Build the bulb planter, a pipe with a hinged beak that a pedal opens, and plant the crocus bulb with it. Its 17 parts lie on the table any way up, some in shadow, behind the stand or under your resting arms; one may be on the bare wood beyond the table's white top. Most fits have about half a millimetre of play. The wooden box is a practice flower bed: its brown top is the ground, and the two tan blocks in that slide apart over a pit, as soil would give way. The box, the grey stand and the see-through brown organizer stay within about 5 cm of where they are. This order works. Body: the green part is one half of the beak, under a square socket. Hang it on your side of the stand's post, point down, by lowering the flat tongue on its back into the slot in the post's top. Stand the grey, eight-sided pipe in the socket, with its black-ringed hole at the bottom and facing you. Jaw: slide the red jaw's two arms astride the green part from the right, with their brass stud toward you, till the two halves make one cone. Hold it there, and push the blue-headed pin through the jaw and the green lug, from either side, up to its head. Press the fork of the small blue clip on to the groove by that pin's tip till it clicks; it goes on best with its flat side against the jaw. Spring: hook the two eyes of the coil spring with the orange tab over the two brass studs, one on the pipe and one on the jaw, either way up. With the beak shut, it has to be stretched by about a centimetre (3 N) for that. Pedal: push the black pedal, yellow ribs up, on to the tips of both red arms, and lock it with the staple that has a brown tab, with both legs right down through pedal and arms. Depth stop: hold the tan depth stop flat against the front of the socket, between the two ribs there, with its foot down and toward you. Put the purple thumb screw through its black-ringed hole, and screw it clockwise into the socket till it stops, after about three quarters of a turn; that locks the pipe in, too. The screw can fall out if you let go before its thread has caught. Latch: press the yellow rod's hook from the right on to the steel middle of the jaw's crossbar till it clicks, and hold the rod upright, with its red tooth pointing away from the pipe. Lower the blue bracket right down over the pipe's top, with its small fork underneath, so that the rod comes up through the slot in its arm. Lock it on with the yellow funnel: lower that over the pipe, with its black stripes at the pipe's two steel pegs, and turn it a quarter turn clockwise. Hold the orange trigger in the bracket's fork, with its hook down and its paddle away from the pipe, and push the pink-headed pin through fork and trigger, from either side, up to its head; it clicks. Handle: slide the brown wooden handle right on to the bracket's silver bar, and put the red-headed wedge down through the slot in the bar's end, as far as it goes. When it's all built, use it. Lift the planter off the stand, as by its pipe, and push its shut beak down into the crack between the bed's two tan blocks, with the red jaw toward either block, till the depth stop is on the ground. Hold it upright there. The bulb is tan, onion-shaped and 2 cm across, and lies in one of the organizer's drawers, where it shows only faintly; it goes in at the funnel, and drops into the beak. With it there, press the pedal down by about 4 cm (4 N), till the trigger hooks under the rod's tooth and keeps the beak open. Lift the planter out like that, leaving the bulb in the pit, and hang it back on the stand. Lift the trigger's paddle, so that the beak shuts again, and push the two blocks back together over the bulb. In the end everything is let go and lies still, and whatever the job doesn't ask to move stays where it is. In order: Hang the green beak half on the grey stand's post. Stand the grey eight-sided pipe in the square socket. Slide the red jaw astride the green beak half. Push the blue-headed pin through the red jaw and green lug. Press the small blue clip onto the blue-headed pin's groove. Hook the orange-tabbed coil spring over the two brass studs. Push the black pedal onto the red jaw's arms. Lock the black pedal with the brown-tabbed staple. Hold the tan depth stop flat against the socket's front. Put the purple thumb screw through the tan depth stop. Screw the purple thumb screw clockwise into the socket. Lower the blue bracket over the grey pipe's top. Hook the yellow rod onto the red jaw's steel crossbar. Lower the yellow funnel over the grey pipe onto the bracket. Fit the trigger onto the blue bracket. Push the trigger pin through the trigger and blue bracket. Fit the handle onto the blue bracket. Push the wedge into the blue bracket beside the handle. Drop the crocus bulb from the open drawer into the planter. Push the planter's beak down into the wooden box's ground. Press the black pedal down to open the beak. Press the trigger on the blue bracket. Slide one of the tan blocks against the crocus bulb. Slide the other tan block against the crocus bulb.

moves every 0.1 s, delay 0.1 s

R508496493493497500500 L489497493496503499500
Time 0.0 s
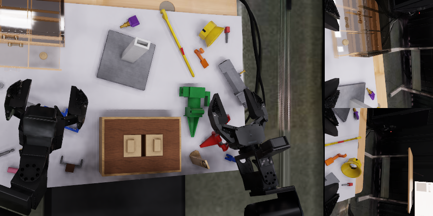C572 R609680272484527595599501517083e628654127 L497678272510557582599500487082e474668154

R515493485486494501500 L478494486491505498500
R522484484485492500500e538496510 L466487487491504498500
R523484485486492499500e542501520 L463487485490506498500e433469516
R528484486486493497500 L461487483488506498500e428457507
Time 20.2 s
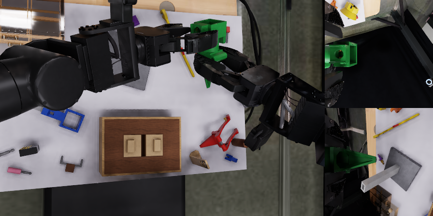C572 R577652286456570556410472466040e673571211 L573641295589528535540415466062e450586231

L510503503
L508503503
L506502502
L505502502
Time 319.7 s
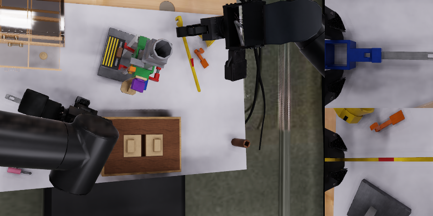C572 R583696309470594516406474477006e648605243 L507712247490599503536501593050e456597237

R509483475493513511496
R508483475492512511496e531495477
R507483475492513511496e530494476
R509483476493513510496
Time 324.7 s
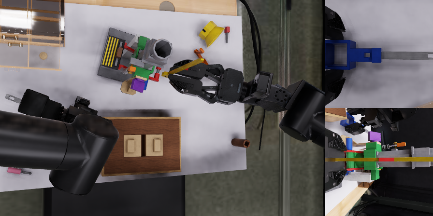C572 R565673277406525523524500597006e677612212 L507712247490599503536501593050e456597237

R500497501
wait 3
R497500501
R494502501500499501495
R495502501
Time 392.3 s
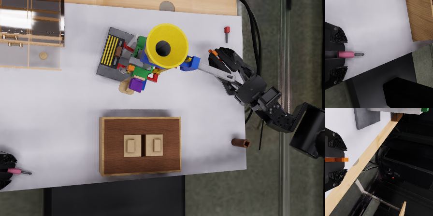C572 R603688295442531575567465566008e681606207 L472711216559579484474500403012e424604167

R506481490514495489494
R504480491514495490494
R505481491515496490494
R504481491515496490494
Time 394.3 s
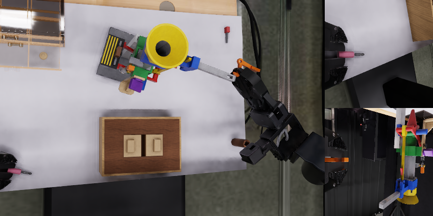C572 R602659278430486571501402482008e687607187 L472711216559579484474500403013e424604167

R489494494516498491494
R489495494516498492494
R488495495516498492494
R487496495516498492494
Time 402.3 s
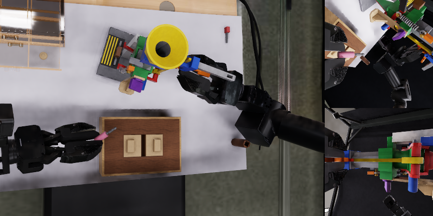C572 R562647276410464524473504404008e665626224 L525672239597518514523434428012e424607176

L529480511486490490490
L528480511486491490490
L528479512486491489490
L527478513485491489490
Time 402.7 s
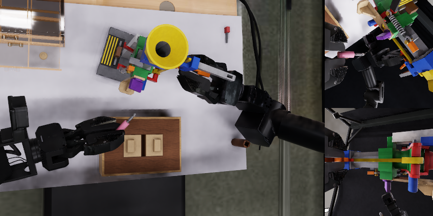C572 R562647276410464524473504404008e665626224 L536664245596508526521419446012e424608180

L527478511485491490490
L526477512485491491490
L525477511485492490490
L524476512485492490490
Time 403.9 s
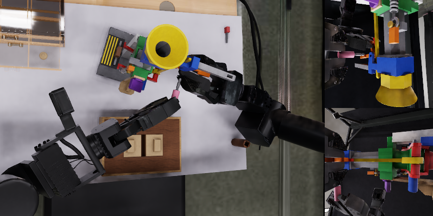C572 R562647276410464524473504404008e665626224 L556643259587499550503400494012e427612196

L504497507
L503498505
L501499503e500504499
Le500504497
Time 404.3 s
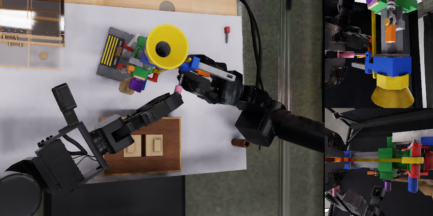C572 R562647276410464524473504404008e665626224 L557642260587499550501400495013e428613197

hold
hold
hold
hold
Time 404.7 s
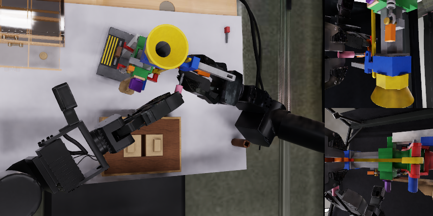C572 R562647276410464524473504404008e665626224 L557642261586499550501400495013e428614197

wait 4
R500499500501499502494
hold
hold
R500502499
hold
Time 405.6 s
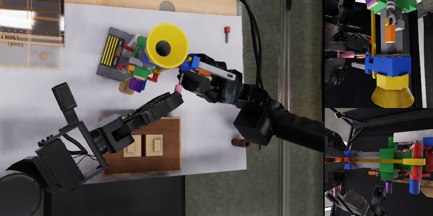C572 R562647277410462523474504404008e664627224 L557642261586499550502400495013e428613197

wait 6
L500499502
L501498505498500500490
L501498504
L501498501
L501499500
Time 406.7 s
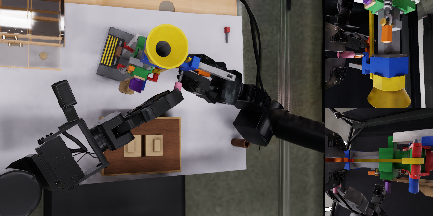C572 R562647276410462523474504404008e664627224 L557642262586500550502400496013e428613197

hold
hold
hold
hold
L501499500
L501499499
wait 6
L501500502
L501500503
L501500505
L500500505
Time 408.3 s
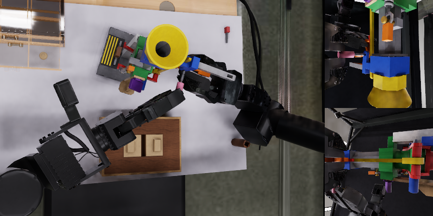C572 R562647277410462523474504404008e664627224 L558642262587499550501400497013e428613198

L500500504
L500500503
R500500498 L499500502
R499500498 L499500502
R499500498 L499500502
R500500498 L499500502
R500500498 L499500502
R499500498 L499500502
R499500498 L499500502
R500500498 L499500502
R500500498
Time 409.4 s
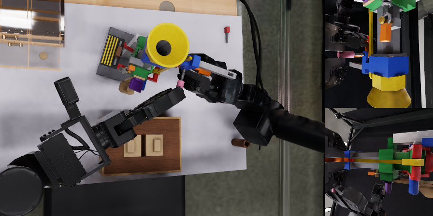C572 R562647276410462523474504404008e664627224 L558642263586500550502400496013e428613199

hold
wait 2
L501500502500501499490
L501500504
L502500505
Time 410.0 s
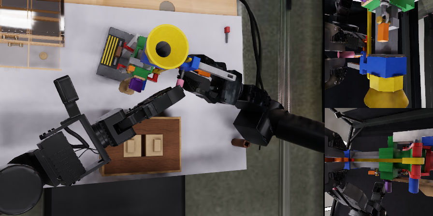C572 R562647276410462523474504404008e664627224 L558642264587499550501400496013e428613199

L502500505
L501500503
hold
hold
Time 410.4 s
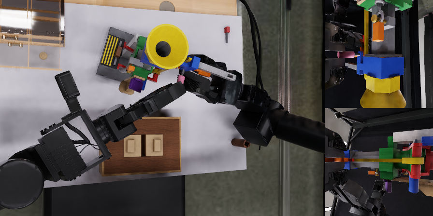C572 R562647276410462523474504404008e664627224 L558642265587499550501400496013e429614200

hold
L501500502
L502500505
L503500506
L502499506
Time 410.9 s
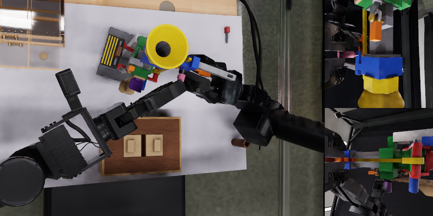C572 R562647276410462523474504404008e664627224 L559642267587499550501400496013e429614201

L502499506
L503500506
L502500504
hold
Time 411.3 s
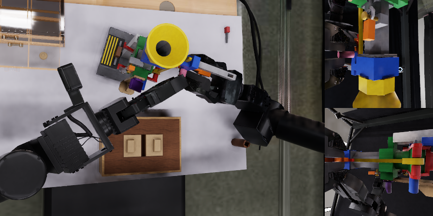C572 R562647277410462524473504404008e664627224 L560642269587499550501400496013e430614203

R499500498
R499500498
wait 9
R499500499500500499514
R499500499500500499508
R499500500500500500505
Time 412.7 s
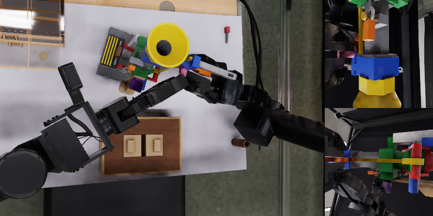C572 R562647276410463523474504404015e664627224 L560642269587499549501400497013e430614203

R501500502
R501500502
R501500503
R508503501
R515505500
R514505500
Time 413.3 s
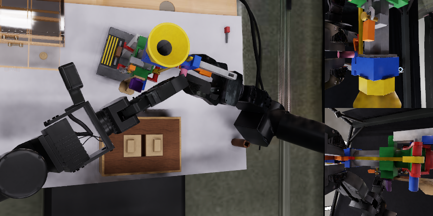C572 R564647275410462522474505403015e665627223 L560642269587499549501400497013e430614203

R512507500
R512507500e506506489
R513508500e506507487
R512506503
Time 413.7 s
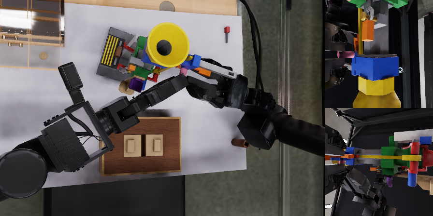C572 R568649273410463521475505403015e666628221 L560642269587499550501400496013e430614203

R511503506
R511503506
R511504505
R510504504
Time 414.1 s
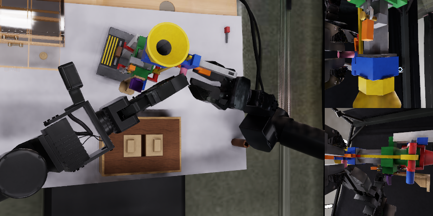C572 R570650273410462521475505403015e668629218 L560642269587499550501400496013e430614203

R508504505e503505492
R506502506e502504493
R504501507
R503500506
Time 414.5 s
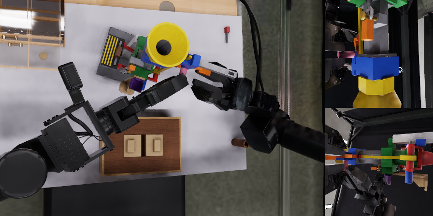C572 R572651273410463522475505403015e668630217 L560642269587499550501400496012e430614203

R503501505
R503501505
R503501505
R503500505
R503500505
R502500505
R502500504
R502500504
R502500504
R502500504
R502500504
R501500503
R501500502
hold
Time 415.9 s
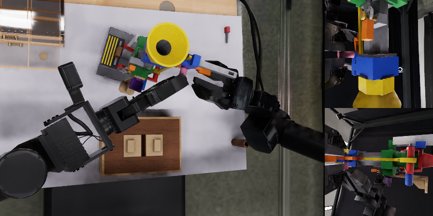C572 R572651274410463523474504404015e669630217 L560642269587499550501400496012e430614203

hold
L500500500500499500516
L500500500500499500516
L500500500500500500514
L501501499500500500507
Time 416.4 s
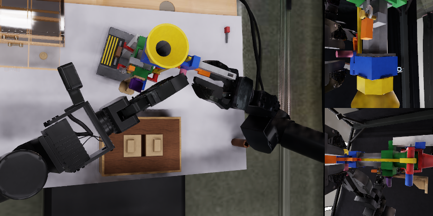C572 R572651274410463523473504404015e669630217 L560641269587499550500400496025e430614203

hold
hold
hold
hold
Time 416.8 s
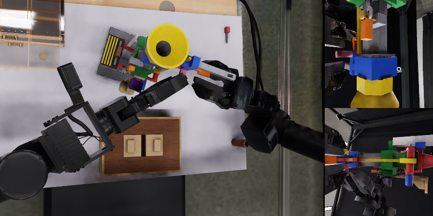C572 R572651274410463523473504404015e669630217 L560641269586499550501400496027e430614202

L493500495
L487500492500501500500
L488501495
L490500497
L489500496
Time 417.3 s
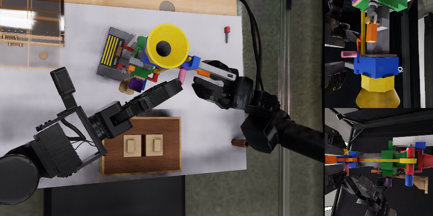C572 R572651274410463523473504404015e669630217 L556642266587499549500400497027e428612198

L489500496
L491499496
L493499497
L493499497
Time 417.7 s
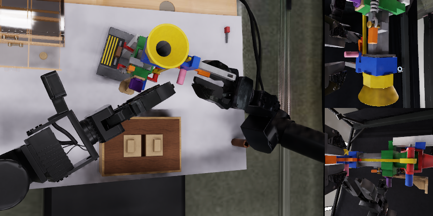C572 R572651274410463523473504404015e669630217 L552642265587499550500400497027e426611194

L493500497
L493499497
L496499499
hold
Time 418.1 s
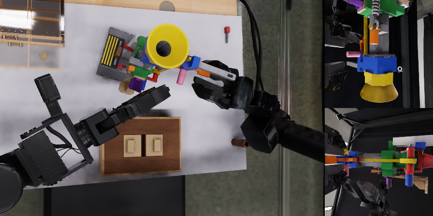C572 R572651274410463523473504404015e669630217 L550642263587499550500400497027e426610191

hold
hold
R504507504492503498534
R508514507485506496534
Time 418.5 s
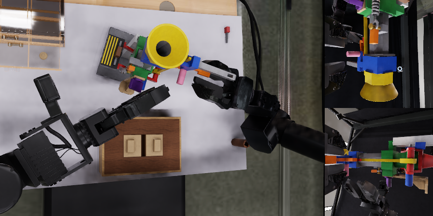C572 R573652275410465526472501404021e670628215 L550642263587499550500400496027e426610191

R509516505482507495527
R508515504482507496511
R508515504483507496500
R507515502483507495500
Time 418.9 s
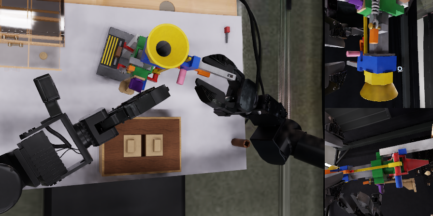C572 R577659278412481543460480410047e677622209 L550642264587499550500400496027e426610191

R508515502483508495500
R508514501483508495500
R508514499483508495500
R508512499484508495500
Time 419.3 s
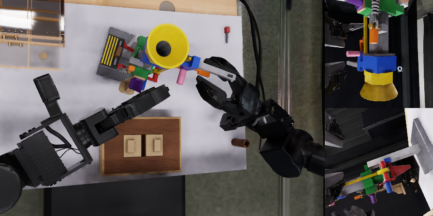C572 R582667280418501557447463424047e682615201 L550642264587499550500400496027e426610191

R508512497484508495500
R508512497484508495500
R509512495484508495500
R509511494484508494500
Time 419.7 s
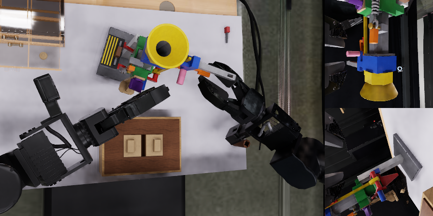C572 R587673279426522564435452441047e685610193 L550642264587499550500400496027e426610191

R510510493484508494500
R510508492485508494500
R511508490485509493500
R512507489485508493500
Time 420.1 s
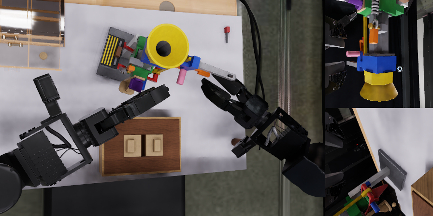C572 R593679277439545565422448464047e687606185 L550642264587499550500400496027e426610191

R513506487485508494500
R515506487486508493500
R516505484486508493500
R517504483485508493500
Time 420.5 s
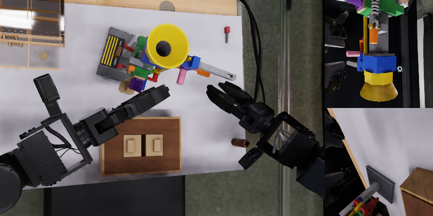C572 R600683271453565559414451486047e687604180 L550642264587499550500400496027e426610191

R519504481485508492500
R520503481486507492500
R521502479486507493500
R522501478485508492500
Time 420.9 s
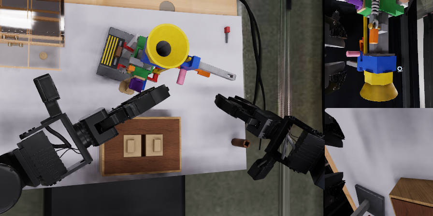C572 R610686262468582547409460507047e688602177 L550642264587499550500400496027e426610191

R523500477485508492500
R524498476486507492500
R525498475486507492500
R525497475485507493500
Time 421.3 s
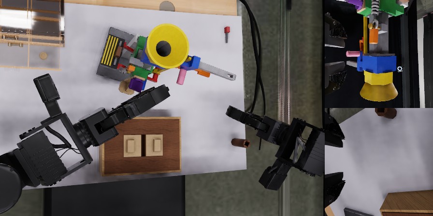C572 R620686251483594530406475525047e688602175 L550642264587499550500400496027e426610191

R516498486491505495500
R516497488493504495500
R517498482490505495500
R518497483490505495500
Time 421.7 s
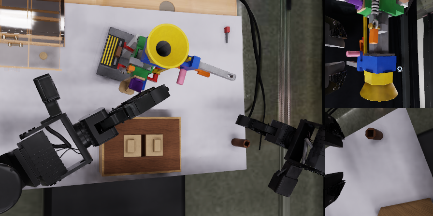C572 R627685244492598516407487535047e688601174 L550642264587499550500400496027e426610191

R510498492495502497500e500504498
R508498494496502498500e500505497
R509499491495503498500
R509499491495502498500
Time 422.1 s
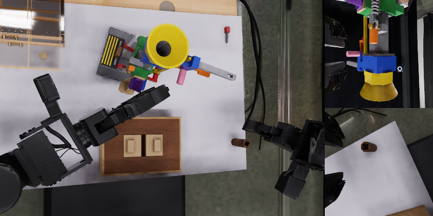C572 R631684240496600508408493540047e688602173 L550642264587499550500400496027e426610191

R507499492496502498500
R507499495497502498500
R506499495497502498500
R506499495497501499500
